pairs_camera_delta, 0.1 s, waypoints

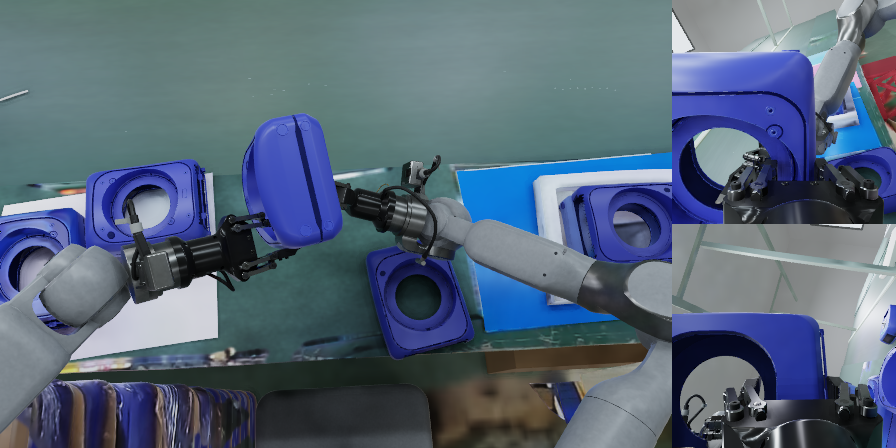R -91 -64 845, -95 -22 -24, -25 3 97, 67. L -50 12 775, 85 -21 48, 22 97 3, 34. Camera 1045, 0 -32 -95

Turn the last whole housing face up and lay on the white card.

R: position x=+0 y=-1 z=+2 rotation rx=+0.4 ry=+0.7 rz=-0.2 grip=+7 | L: position x=+1 y=-2 z=-3 rotation rx=+0.5 ry=+0.9 rz=-0.4 grip=-34
